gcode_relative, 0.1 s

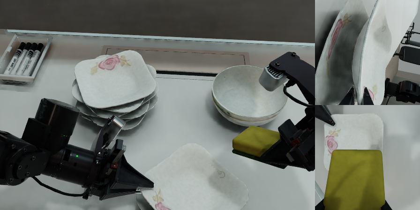R 273 -172 210, 14 49 -86, 74 -62 -23, 47. L 279 19 74, 3 -90 -43, -1 -43 90, 9. Camera -25 -28 609, 67 5 -74, 8 -100 0

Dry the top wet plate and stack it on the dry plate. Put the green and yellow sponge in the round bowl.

T1 G91 G1 X0.0 Y0.0 Z0.0 A0.0 B0.0 C0.0 S2.4
T2 G91 G1 X0.3 Y0.0 Z-4.3 A0.0 B0.0 C0.0 S0.0
